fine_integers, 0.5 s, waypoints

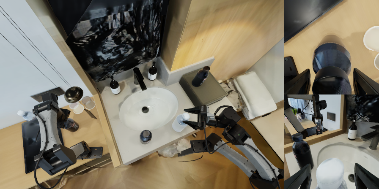R 116 -194 207, 28 96 -11, 96 -28 0, 61. L 174 505 59, 2 17 -98, 98 -17 -1, 60. Camera -102 46 889, 46 -3 -89, -6 -100 0
11625,-19400,20704,-15030,-11282,-13506,6091,17384,50501,5877,-23104,-19372,-1964,5998

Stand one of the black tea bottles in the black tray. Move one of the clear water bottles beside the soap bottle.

11419,-19461,21664,-14759,-11332,-13797,0,17787,50796,6720,-23062,-19383,-2550,0
